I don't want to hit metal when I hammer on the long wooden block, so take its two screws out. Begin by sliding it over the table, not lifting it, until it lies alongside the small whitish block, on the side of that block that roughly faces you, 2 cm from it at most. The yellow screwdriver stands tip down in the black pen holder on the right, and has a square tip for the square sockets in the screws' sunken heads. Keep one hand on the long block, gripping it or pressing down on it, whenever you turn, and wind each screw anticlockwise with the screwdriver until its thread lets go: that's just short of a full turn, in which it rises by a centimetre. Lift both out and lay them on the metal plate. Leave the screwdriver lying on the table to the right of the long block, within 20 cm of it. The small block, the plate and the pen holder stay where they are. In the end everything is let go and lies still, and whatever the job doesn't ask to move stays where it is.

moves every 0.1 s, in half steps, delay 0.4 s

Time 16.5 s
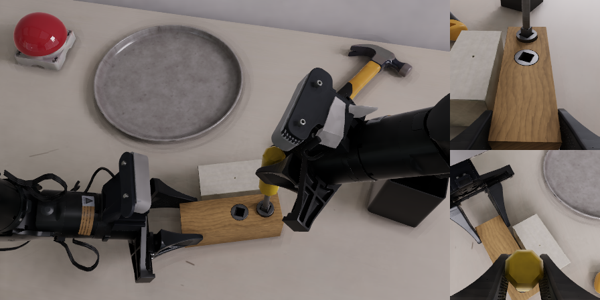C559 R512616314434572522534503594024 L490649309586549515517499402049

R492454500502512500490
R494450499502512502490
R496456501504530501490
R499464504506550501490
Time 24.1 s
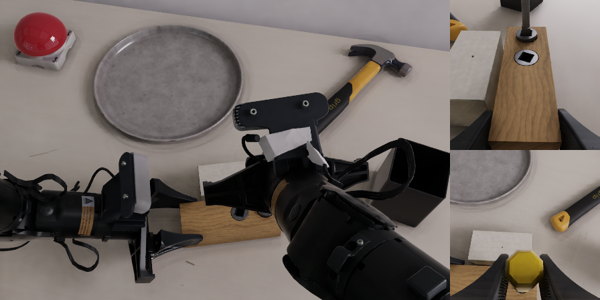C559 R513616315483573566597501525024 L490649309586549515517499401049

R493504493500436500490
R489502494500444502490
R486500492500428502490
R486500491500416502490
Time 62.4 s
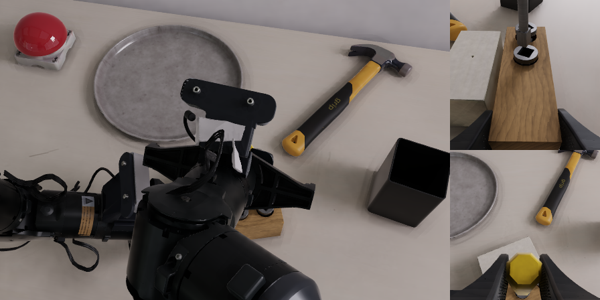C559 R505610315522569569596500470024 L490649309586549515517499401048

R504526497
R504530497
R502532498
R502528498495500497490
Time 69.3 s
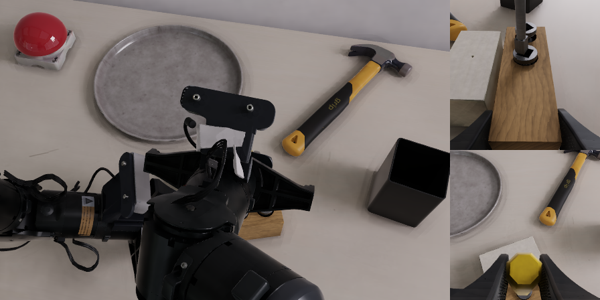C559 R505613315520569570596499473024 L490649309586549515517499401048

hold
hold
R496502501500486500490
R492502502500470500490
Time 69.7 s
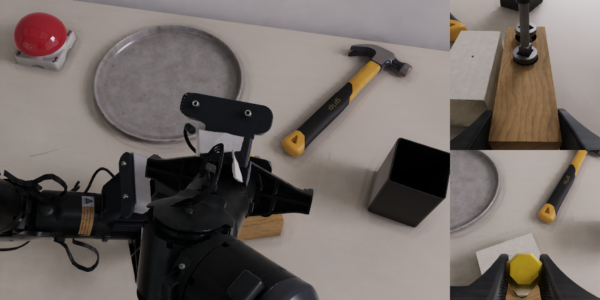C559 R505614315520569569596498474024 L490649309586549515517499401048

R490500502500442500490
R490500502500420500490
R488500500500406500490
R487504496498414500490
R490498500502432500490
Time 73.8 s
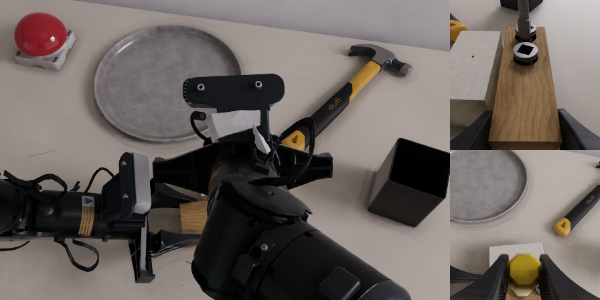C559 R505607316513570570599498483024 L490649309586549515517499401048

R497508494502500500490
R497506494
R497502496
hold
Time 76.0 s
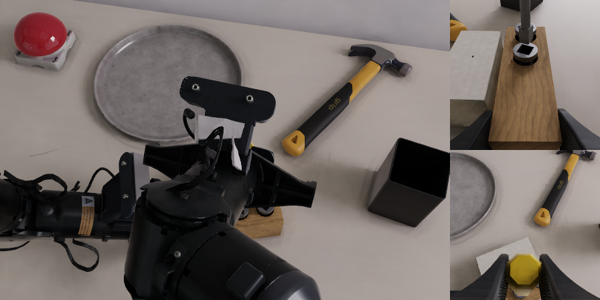C559 R505609315522569569595499470024 L490649309586549515517499401048

R502514498
R502514498
R502516498
R502520498
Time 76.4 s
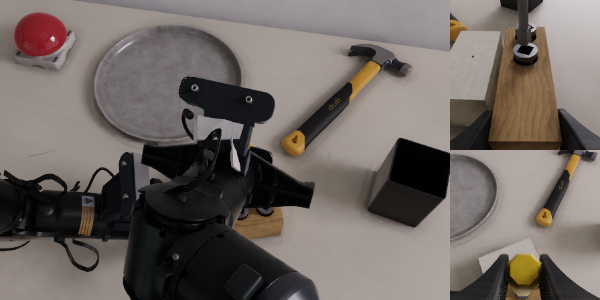C559 R505609315522569569595499470024 L490649309586549515517499401048

R502522498
R502524498
R502524498
R502522498
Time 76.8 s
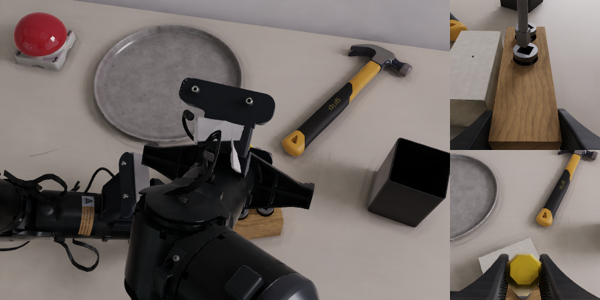C559 R505610315522569569595500470024 L490649309586549515517499401048

R502518498
R502514498
R501514496
R501514496
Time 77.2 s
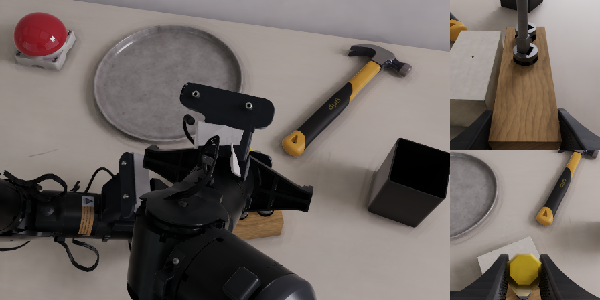C559 R505612315522569569595499470024 L490649309586549515517499401048

R502512498
R502506500
hold
hold
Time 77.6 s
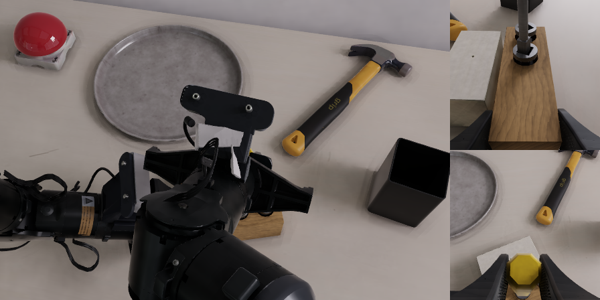C559 R505612315522569569595499470024 L490649309586549515517499402048

R498502500500486498490
R494502501500472500490
R490500500500446500490
R490500500500426500490
R488500500500412502490
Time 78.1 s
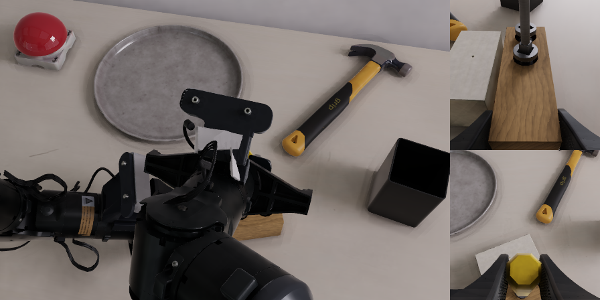C559 R505613315520569570597498474024 L490649309586549515517499402048

R487502498498412500490
R492498500500438502490
R493504495498450500490
R495502497500456502490
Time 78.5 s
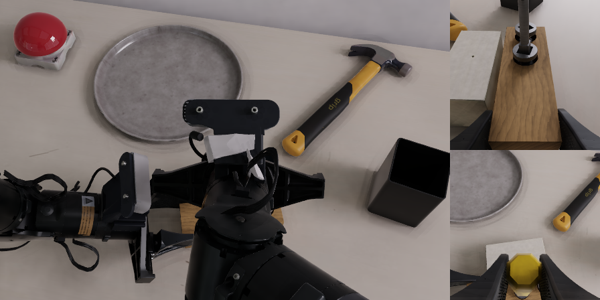C559 R504613315490569571599499515024 L490649309586549515517499402048

R497506494498456500490
R495502495500454502490
R497506493498450500490
R492502491500450502490
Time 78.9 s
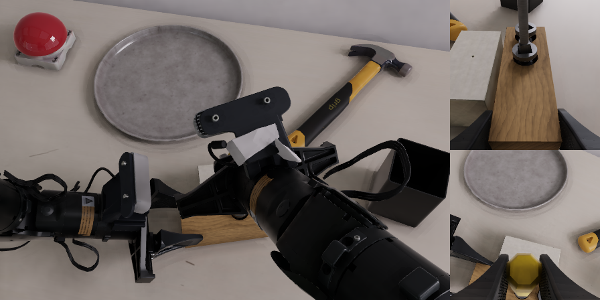C559 R503613315471570565591499541024 L490649309586549515517499402048

R488500490498434502490
R486500491498420502490
R486498489498408502490
R488498488501418504490
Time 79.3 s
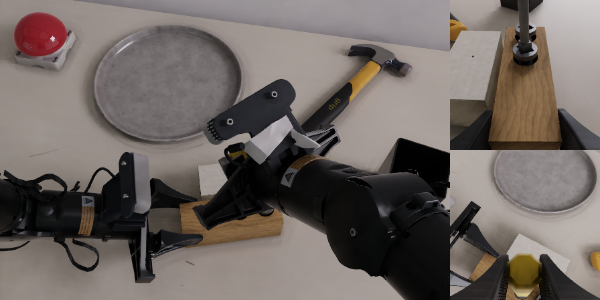C559 R503613314455570556578500563024 L490649309586549515517499402048

R489500488499432504490
R492492489499462504490
R491486494498486502490
R491472498498504502490
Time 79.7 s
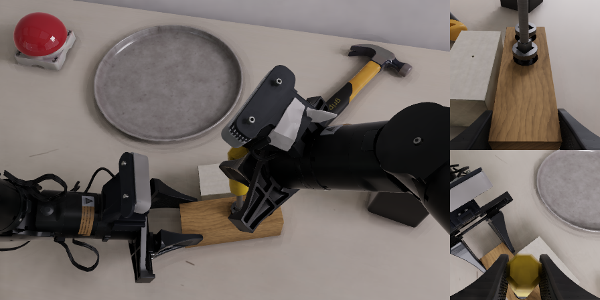C559 R502612314435570530543501590024 L490649309586549515517499402048

R492458502498512502490
R492452502501516504490
R494448501503516506490
R494456503505510505490
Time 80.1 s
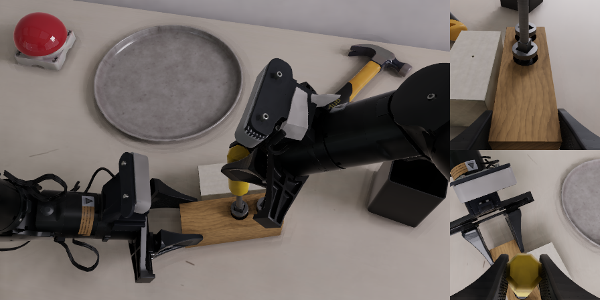C559 R502612313432570521531502595024 L490649309586549515517499402048

R494468503505506505490
R497474505505502503490
R497474505505502503490
R496474503505502505490
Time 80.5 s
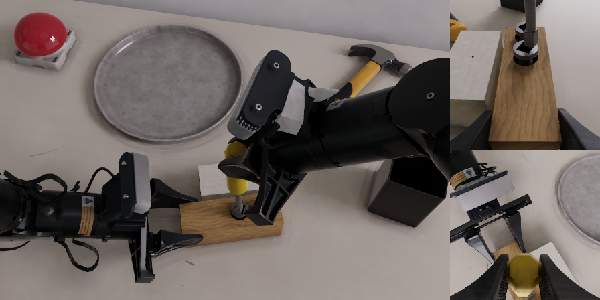C559 R501608313433571524538504593024 L490649309586549515517499401048

R494474503505500505490
R494476503505500505490
R494482503
R496490501
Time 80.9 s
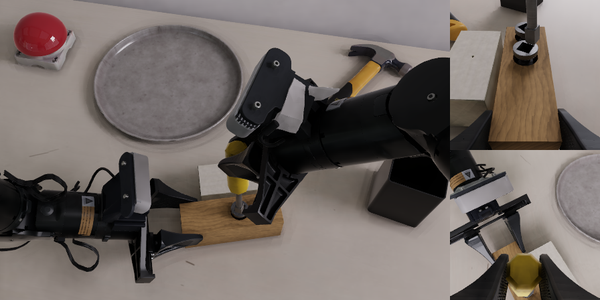C559 R501608313434571524538504592024 L490649309586549515517499401048

R498496500
hold
hold
hold
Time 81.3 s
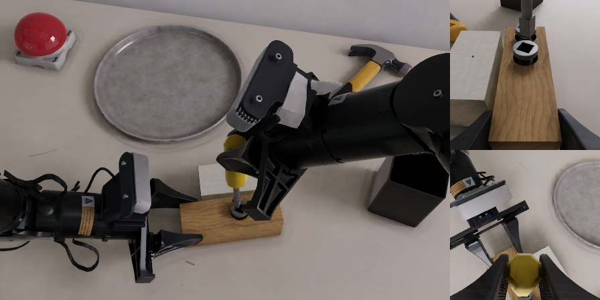C559 R501606313433569526539503592024 L490649309586549515517499401048

R520498486493516493508
R539494472486532489500
R559510460475550485500
R571534456470558479500
R575556455467564478500
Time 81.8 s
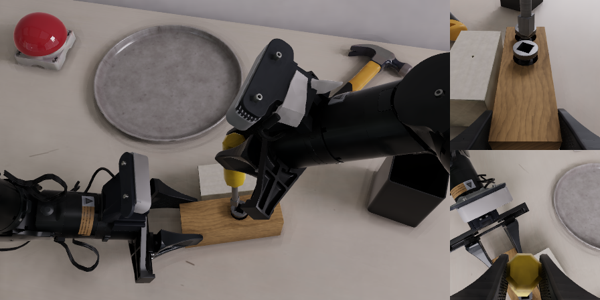C559 R502604312434570528542503591024 L490649309586549515517499401048

R575566455467566478500
R575568457469568477500
R575568457469568477500
R575566457471568477500
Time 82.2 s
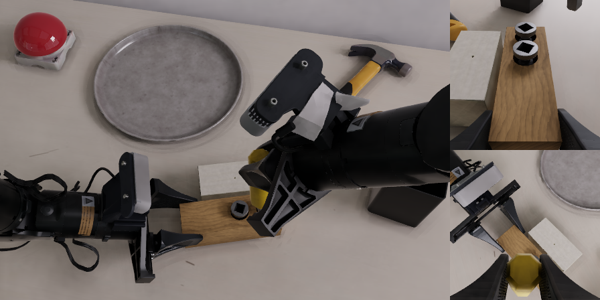C559 R512607304452581533568510573024 L490649309586549515517499401048

R577566456471566475500
R571566458471562477500
R569566456471558477500
R557566467474550481500
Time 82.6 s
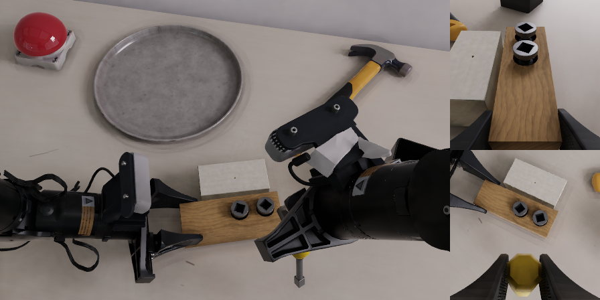C559 R522616297472591532589511545024 L490649309586549515517499401048

R548568476476542482500
R534566497483526485500
R523564512488516488500
R515562526492506491500
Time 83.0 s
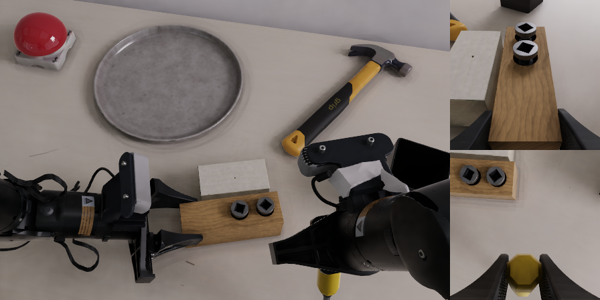C559 R532625291493597525599505509024 L490649309586549515517499401048

R510558539497502494500
R511556545
R511556545
R510562541
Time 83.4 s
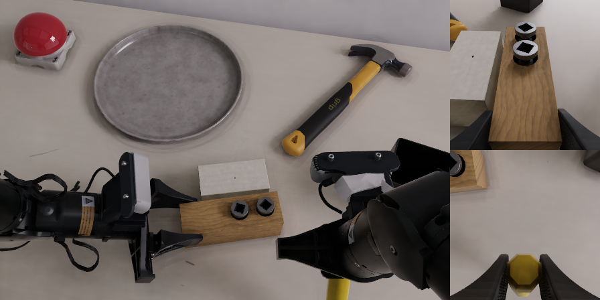C559 R534633293499598518600501500024 L490649309586549515517499401048

R509564535
R508564531
R509564525
R510560518
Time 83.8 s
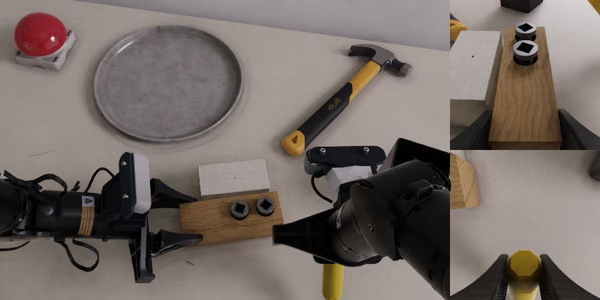C559 R534641299499598519600501499024 L490649309586549515517499401048

R509556515
R510550510
R510544508
R511534504
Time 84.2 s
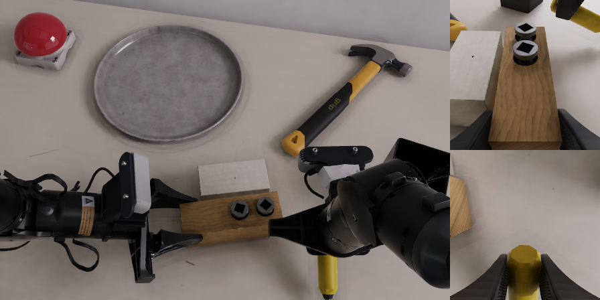C559 R534648303499598519600501499024 L490649309586549515517499401048

R511524502
R510518500
R512518500
R512518498
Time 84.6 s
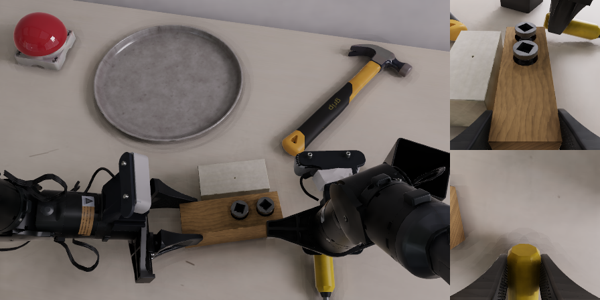C559 R534653304499598518600501500024 L490649309586549515517499401048

R512518498
R509514496
R507510495
R505508495
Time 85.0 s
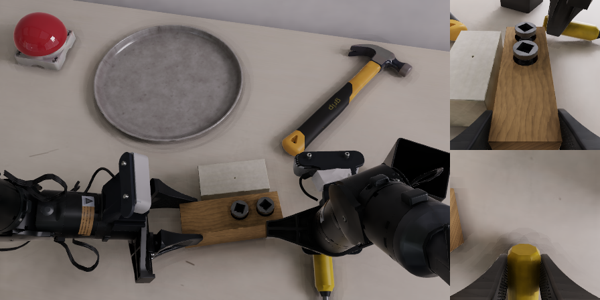C559 R534653305499598519600501500024 L490649309586549515517499401048

R503506495
R503506495
R503506495
R503504495
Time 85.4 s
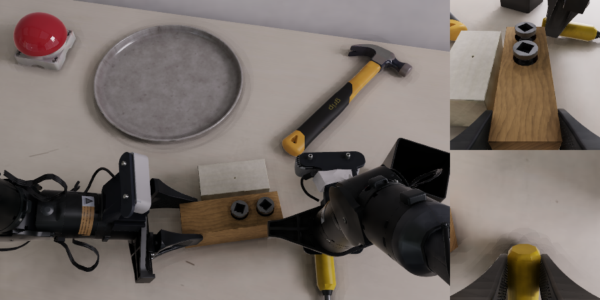C559 R534654305500598519600500499024 L490649309586549515517499401048

R503504495
R503504495
R501502496
R501502496
R501502496
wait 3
R500500498498500500520
R500500498498500500520
R498494502500500500510
R495490507
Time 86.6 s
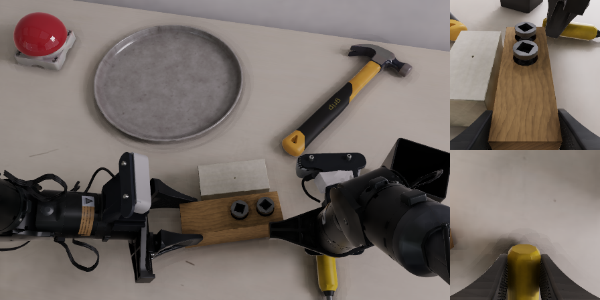C559 R535655305501598519600500499024 L490649309586549515517499401048

R496490509
R494490509
R494458509505484503500
R491428508505466503500
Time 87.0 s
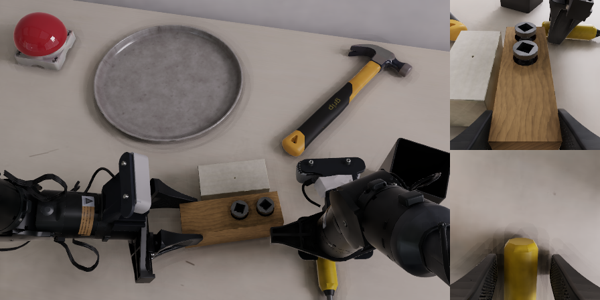C559 R536656304501599517600499501043 L490649309586549515517499401048

R482410510507446505500
R472408512507436505500
R458422514505430503500
R450434518505428503500
R445444519505426505500
R440446518505426505500
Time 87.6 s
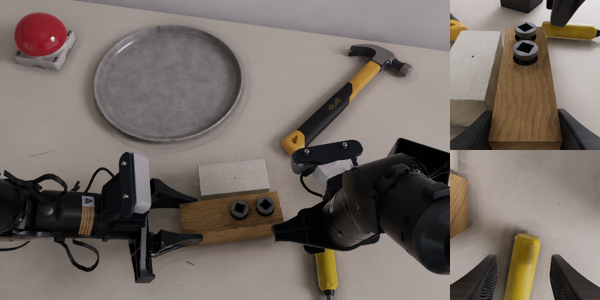C559 R533643305494598518595500530043 L490649309586549515517499401048

R438462516505426503500
R438478514503426504500
R445496511500436502500
R453506507500444502500
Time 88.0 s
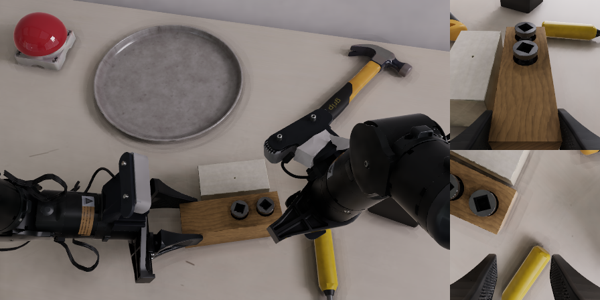C559 R525633309484597517576501565043 L490649309586549515517499401048

R470508504500466502500
R482506501500482502500
R490502500500494502500
R492500500
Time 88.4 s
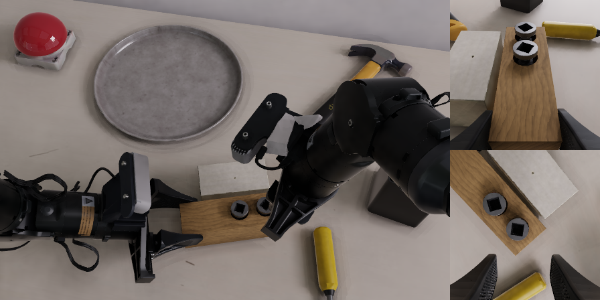C559 R518632311479597511552501586043 L490649309586549515517499401048

R492500500
R494500501
R496500501
hold
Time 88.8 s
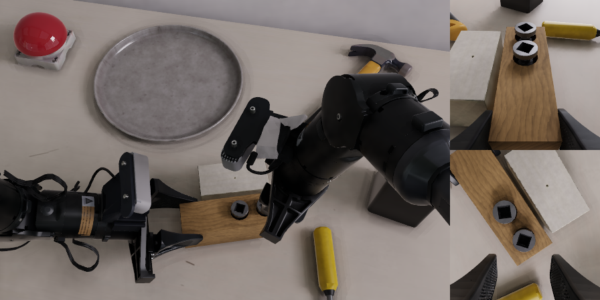C559 R516633312477597510545501589043 L490649309586549515517499401048

hold
hold
hold
R498520502500500500495
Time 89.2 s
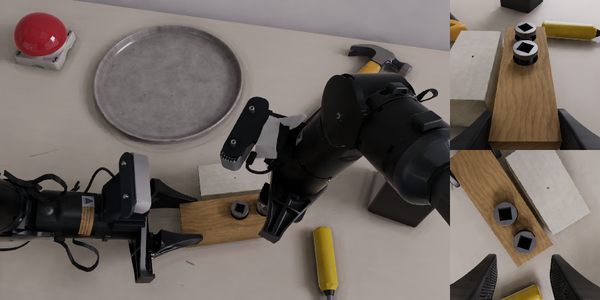C559 R516633312477597510545502589043 L490649309586549515517499401048

R495538505500500500495
R493552507
R493560507
R495550505
R497538505
R498522502
R500510502
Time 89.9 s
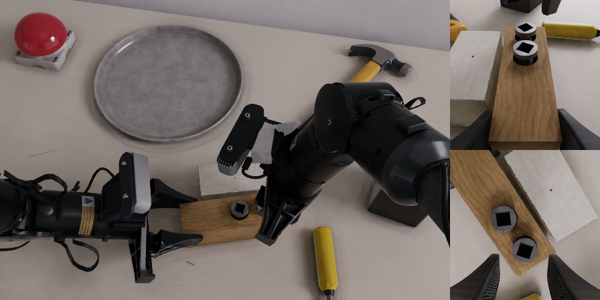C559 R515640312477597509544503590039 L490649309586549515517499401048

R500506500
R500506500
R502506500
R502504500
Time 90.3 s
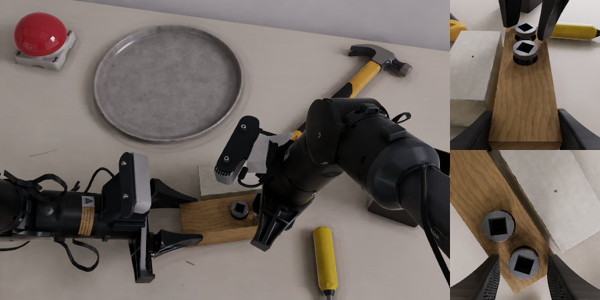C559 R514643313477597509544502590039 L490649309586549515517499401048

R502504500500500500495
R500502500500500500495
R500500500500500500490
R500502500500500500490
R500500500500500500490
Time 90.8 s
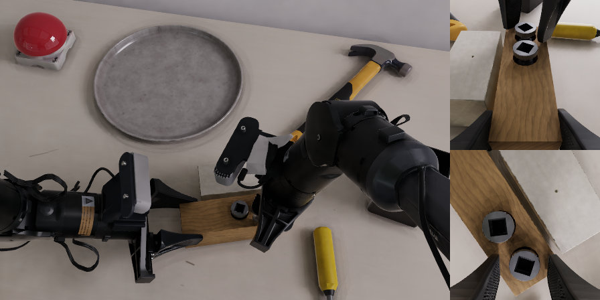C559 R514644313477597509544502590036 L490649309586549515517499401048

R500500500500500500490
R500500500500500500490
R500500500500500500495
R500500500500500500495
